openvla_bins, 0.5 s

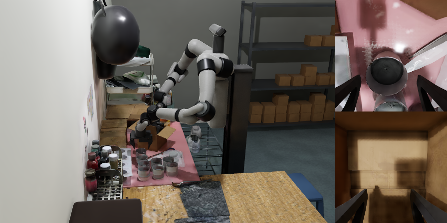R -87 153 2055, -13 99 2, -93 -13 36, 53. L -142 193 1858, -1 81 58, 100 -2 4, 73. Camera 897, 0 -94 -34

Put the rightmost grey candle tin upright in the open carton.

128 128 129 128 129 129 227 128 128 128 128 128 128 209
